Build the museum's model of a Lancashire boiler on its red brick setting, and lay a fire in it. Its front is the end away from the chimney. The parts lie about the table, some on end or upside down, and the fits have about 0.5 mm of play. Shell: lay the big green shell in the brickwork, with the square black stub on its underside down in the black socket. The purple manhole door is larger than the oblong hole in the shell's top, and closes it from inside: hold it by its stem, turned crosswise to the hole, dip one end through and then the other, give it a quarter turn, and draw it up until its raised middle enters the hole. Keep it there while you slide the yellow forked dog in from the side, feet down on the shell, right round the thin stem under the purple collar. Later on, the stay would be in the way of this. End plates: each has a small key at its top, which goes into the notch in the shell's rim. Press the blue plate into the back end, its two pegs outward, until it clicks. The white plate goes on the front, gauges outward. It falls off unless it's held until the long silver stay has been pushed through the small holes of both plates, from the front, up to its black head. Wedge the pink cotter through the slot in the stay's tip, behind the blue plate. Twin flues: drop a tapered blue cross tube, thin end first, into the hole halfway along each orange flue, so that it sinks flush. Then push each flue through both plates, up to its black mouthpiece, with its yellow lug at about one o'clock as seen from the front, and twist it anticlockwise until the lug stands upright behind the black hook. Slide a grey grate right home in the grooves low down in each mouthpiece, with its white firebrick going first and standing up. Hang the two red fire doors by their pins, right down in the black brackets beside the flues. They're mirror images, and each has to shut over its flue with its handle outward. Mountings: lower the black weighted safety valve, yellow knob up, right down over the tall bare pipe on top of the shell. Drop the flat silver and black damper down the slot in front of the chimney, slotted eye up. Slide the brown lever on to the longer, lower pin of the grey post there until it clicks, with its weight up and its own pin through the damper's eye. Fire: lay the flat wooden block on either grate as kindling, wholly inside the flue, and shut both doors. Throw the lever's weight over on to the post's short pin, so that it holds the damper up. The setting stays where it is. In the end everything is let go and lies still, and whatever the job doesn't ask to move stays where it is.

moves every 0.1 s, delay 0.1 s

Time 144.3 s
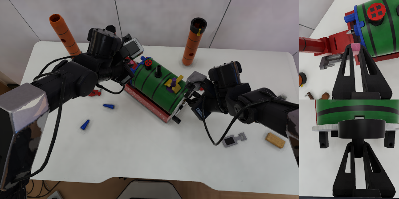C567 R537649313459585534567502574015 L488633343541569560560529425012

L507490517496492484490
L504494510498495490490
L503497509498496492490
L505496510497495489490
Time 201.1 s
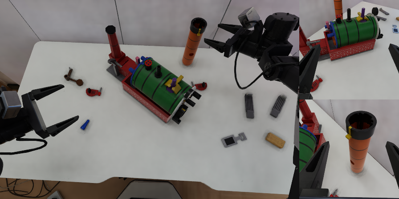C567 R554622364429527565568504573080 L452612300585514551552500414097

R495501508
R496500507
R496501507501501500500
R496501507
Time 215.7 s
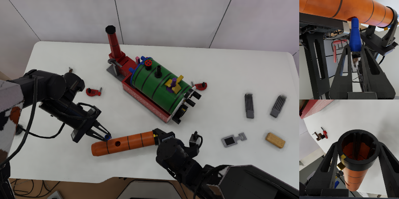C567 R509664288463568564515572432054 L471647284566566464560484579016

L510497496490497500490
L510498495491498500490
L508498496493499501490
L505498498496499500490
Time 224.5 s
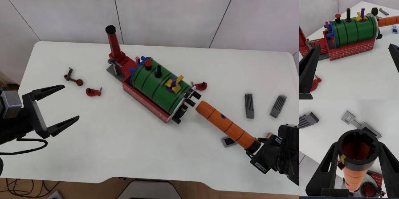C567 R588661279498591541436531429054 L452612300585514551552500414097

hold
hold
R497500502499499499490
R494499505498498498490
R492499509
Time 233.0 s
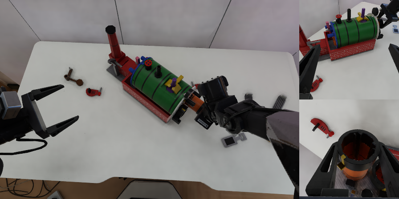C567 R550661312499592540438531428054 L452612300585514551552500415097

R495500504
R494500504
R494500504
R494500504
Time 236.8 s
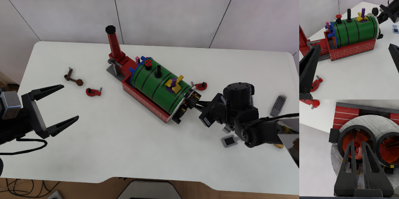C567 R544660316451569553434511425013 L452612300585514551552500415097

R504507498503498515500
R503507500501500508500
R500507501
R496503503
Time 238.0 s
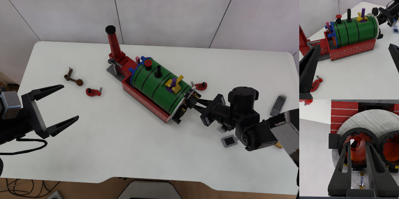C567 R543661318441558556433503425022 L452612300585514551552500415097

R499502500500499500514
R499502500500499500514
R500502499500499499514
R500502499500500499514
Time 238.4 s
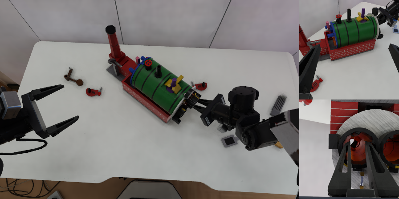C567 R543661318440558555434503425022 L452612300585514551552500415097

R500502500500500500514
R500502499499500500514
R500502499499500500514
R500502500500500500514
R497501502499500500514
R495501503499500500514
R494501504499500501514
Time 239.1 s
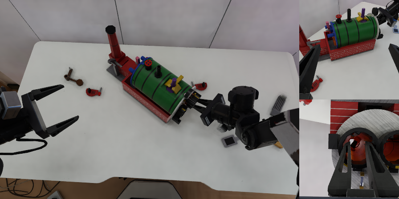C567 R542661318440558555434503425022 L452612300585514551552500415097

R493500505500500500514
R492500506501500500514
R495500504501500500513
R496500503503500497513
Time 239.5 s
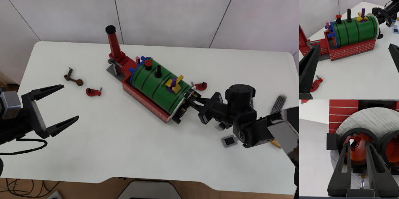C567 R541661320440558555434503425022 L452612300585514551552500415097

R497500503507500495513
R497500503509500493513
R497499503510500493513
R497499503510500492513
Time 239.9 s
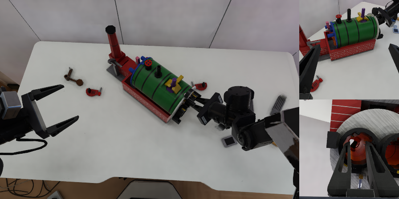C567 R541661320443558558434509425022 L452612300585514551552500415097

R496500503510499493513
R497500503510499493513
R497500503510499493513
R497500503509500493513
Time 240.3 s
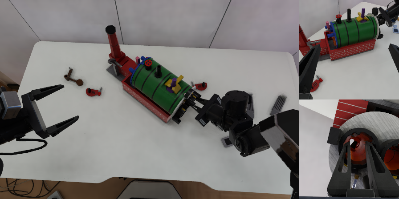C567 R541661320449556565436526428022 L452612300585514551552500415097

R497500503509500493513
R497500503509499493513
R497499503510499493513
R496499503510500493513
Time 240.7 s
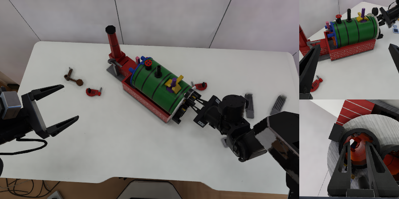C567 R541661320454554571439539431022 L452612300585514551552500415097

R496499503509500494513
R496499502509499494513
R496498502509499494513
R496498502506499497513
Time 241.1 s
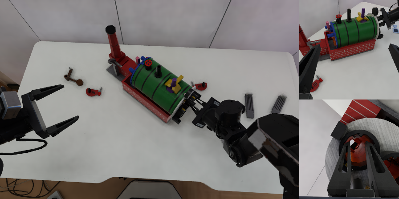C567 R541661320460550577444553436022 L452612300585514551552500415097

R495498502503499500513
R496498502501499500513
R496498502501499500513
R496498502501499501513
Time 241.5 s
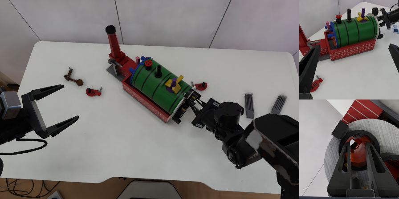C567 R541661320461549578445556438023 L452612300585514551552500415097

R496497502501499501513
R496498502501499500513
R496498502501499500513
R497498502503499499513
R498498501506499497513
R498499501509500494513
R498499501510500493513
R498499501509500494513
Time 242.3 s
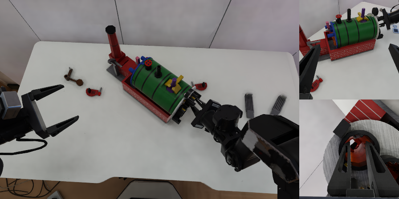C567 R541661320463546581448562441023 L452612300585514551552500415097

R498499501508499495513
R498499501505499496513
R498499501502500499513
R498499501501500500513
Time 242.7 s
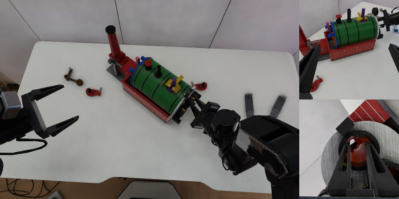C567 R542661321467540585454572448023 L452612300585514551552500415097

R498499501501500500513
R498499501500500500513
R498499501500499500513
R498499501501499500513
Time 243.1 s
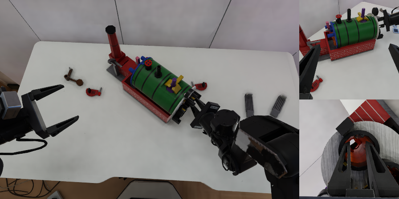C567 R542661321467540585454572448023 L452612300585514551552500415097

R498498501501499500513
R499500501500500500513
R500500500500500500513
R500500501500500500489
R500500501500500500489
R500500500500500501492
hold
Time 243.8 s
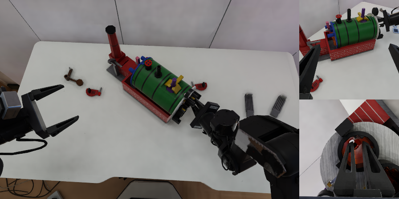C567 R541662321467540585454572448014 L452612300585514551552500415097

R501498500
R500500500
hold
hold
hold
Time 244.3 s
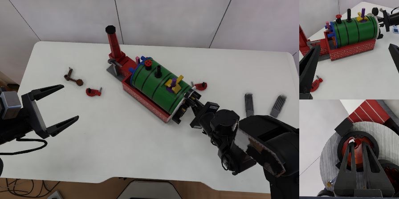C567 R541662321467540585454572448013 L452612300585514551552500415097

hold
R512497491498501498538
R524494482497503496538
R524496481496503496528
R527497481496504495518
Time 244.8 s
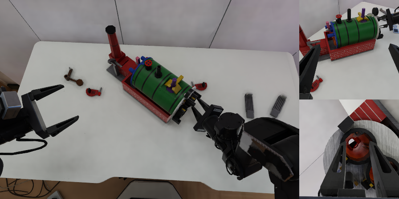C567 R544660317468542585455572448033 L452612300585514551552500415097

R530494480496504495500
R533493477496505495500
R522495486497504497500
R522496486497504496500
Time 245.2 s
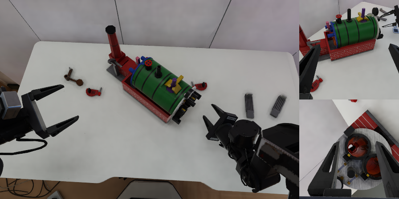C567 R555659309475549584457572445051 L452612300585514551552500415097

R527494482496505495500
R533493477496506495500
R522494485498504497500
R521498489498500491500
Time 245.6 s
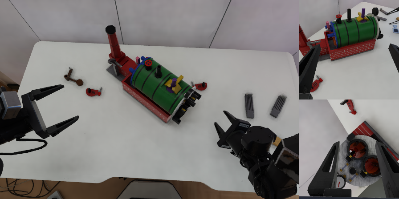C567 R564657302482554582458572444051 L452612300585514551552500415097

R524499489498497484500
R523499493499495483500
R517500497500493484500
R514502500500493484500
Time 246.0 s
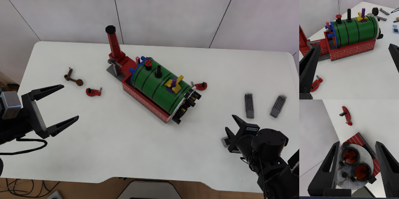C567 R570657298489558581475577441051 L452612300585514551552500415097

R513502501500492484500
R513501502500492484500
R513500502500492485500
R513501501500492485500
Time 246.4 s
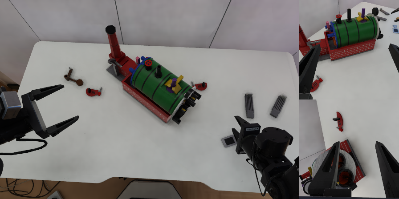C567 R575658298493562578502579438051 L452612300585514551552500415097

R513501501500492485500
R513502501499491484500
R513501502499491484500
R513501502499491485500
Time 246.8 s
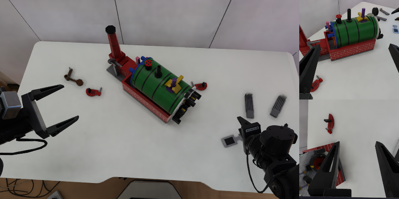C567 R580660298497564576532573440051 L452612300585514551552500415097

R513501501499491485500
R513501501499491486500
R513501501498491486500
R513501502498491485500
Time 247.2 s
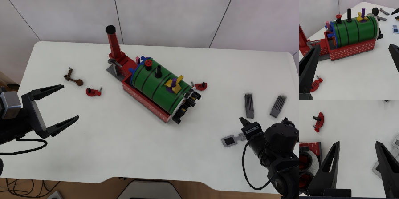C567 R583661297500566575554563444051 L452612300585514551552500415097

R513501502499490485500
R513501502498490486500
R514502501497491486500
R513501501498490486500
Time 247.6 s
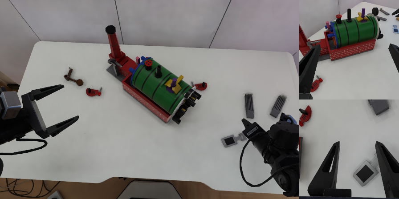C567 R588662298503570572576544453051 L452612300585514551552500415097

R513501501498490486500
R513502501497490486500
R513502501497490486500
R514502501497490486500
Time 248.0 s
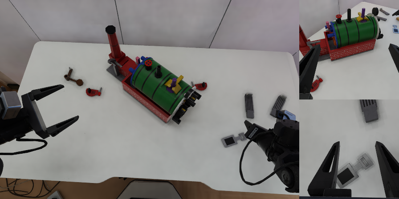C567 R592663297506571570589527464051 L452612300585514551552500415097

R514502501496489486500
R514505504496490487500
R513508507497490488500
R509512509498495494500
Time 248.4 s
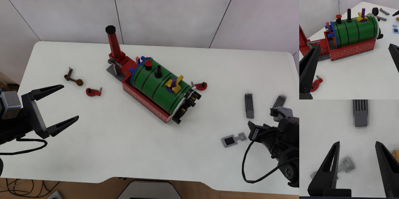C567 R597665298509573567598504482051 L452612300585514551552500415097

R506513509
R504510510
R503508508
R503506507
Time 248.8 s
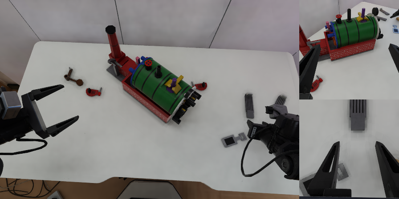C567 R599669301510574566599501484051 L452612300585514551552500415097

R503506506
R503505506
R503505506
R502505506
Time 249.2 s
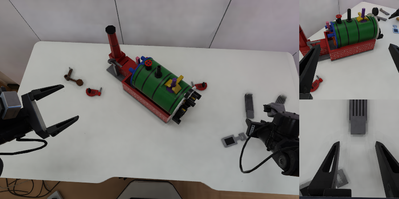C567 R599671304510575566599501484051 L452612300585514551552500415097

R502503504
R502501502
R502499502
R502499501
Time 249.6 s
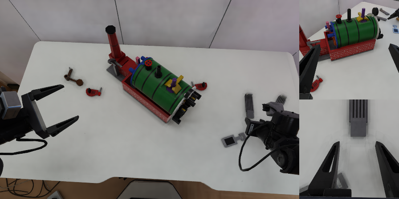C567 R600673305510575566599501484051 L452612300585514551552500415097

hold
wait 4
R502505506
R503511511500501499500
R503516513
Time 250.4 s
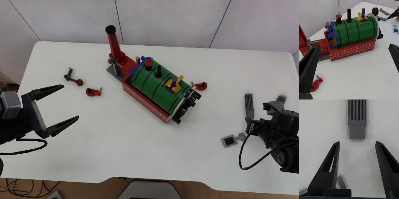C567 R600673305510574566599501484051 L452612300585514551552500415097

R502516513
R501513511
R500510509
R500506505
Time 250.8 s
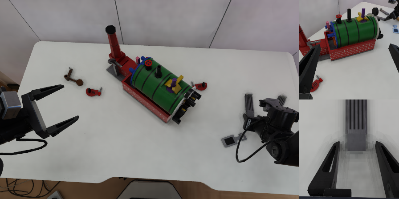C567 R601678310511574566599500483051 L452612300585514551552500415097

R500503502
R500500500500500500460
R500500500500500500460
R499500500500500500464
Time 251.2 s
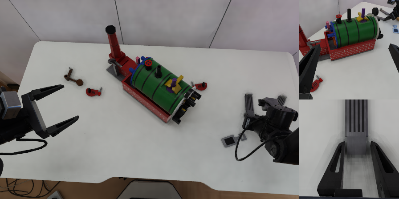C567 R602680311511574566599500483031 L452612300585514551552500415097

R499500500500500500476
R499500500500500500476
R500500500500500500476
R498491499500499500490
R496481499499497500490
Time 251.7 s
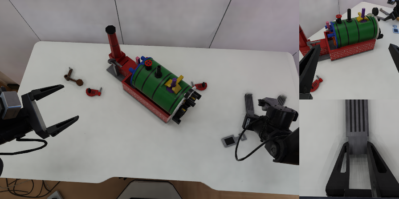C567 R602680311511575566599500483025 L452612300585514551552500415097

R485478494499491500490
R476479492501486500490
R469486485499483500490
R468490482498482500490
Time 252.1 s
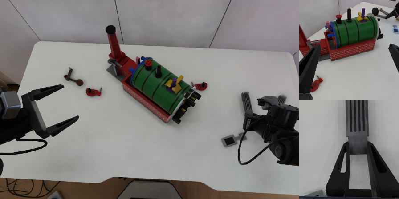C567 R597673310504575566600500493025 L452612300585514551552500415097

R468491482499481500490
R468491482499481500490
R468492482499481500490
R468491483500481500490
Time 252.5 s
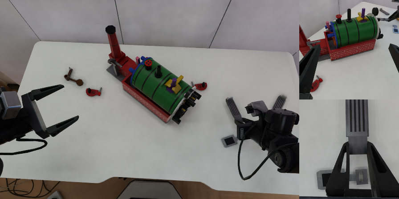C567 R583670303485576563598500522025 L452612300585514551552500415097

R468492483500481501490
R469493482500481501490
R470493483500481501490
R469492483500481501490
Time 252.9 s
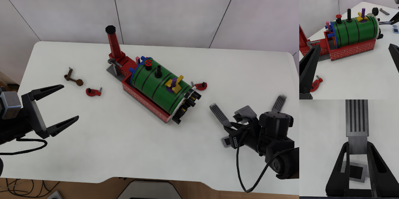C567 R571667297469576557588501547025 L452612300585514551552500415097

R471492485501483501490
R475493489502486501490
R480494491502488501490
R488497494501493501490
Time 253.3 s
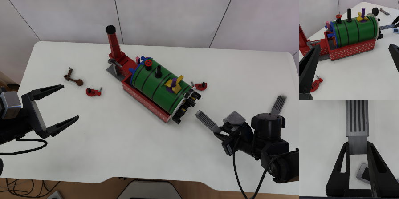C567 R560664292456575550576502565025 L452612300585514551552500415097

R490497498500495501490
R489498499500495500490
R488497500501495500490
R489497500501496500490
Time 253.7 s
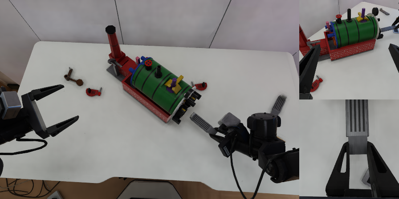C567 R557664291453575547572502569025 L452612300585514551552500415097

R490498499501496500490
R491498500501496501490
R491498500500496501490
R493499500500496500490
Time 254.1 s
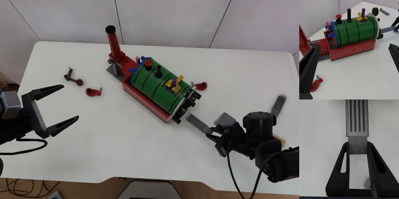C567 R553663291450574545569502573025 L452612300585514551552500415097

R495499499
R498500499
hold
hold
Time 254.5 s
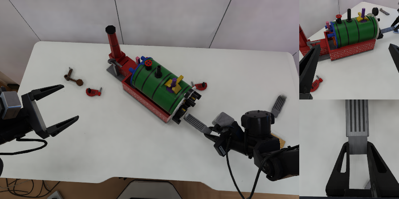C567 R552663292449574544567502574025 L452612300585514551552500415097

hold
R497500500501501500490
R496500501502502499490
R496501502
R496502501
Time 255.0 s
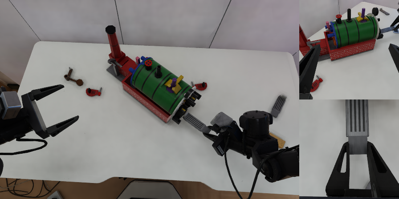C567 R551662292450573546567500574025 L452612300585514551552500415097

R497501502
R496500504
R497501504
R497503503
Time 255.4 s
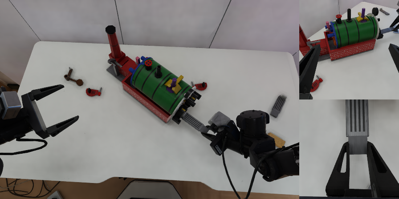C567 R550663293450573546567500574025 L452612300585514551552500415097

R497503503
R497502503
R497502503
R497502503
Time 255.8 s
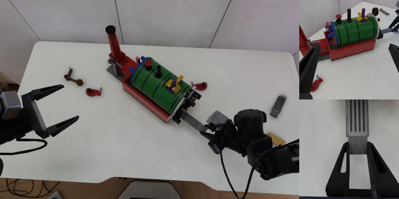C567 R548663294450573546567500574025 L452612300585514551552500415097

R496501502
R496501502
R496501502
R496501502
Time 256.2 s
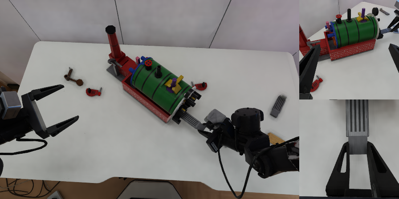C567 R547663295450573546567499574025 L452612300585514551552500415097

R496500502
R496501502
R498501502
hold
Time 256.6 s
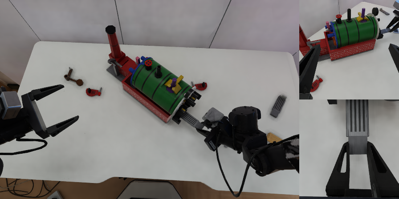C567 R546663296450573546567499574025 L452612300585514551552500415097

hold
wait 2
R498501500501501501508
R497501501503501503500
R496500502503500502500
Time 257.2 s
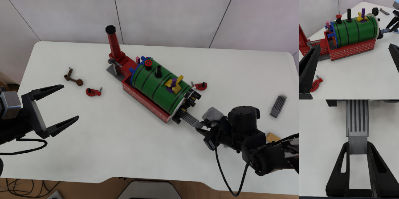C567 R545664297450572547568499573025 L452612300585514551552500415097

R496500503
R494500504
R493500506
R495499504
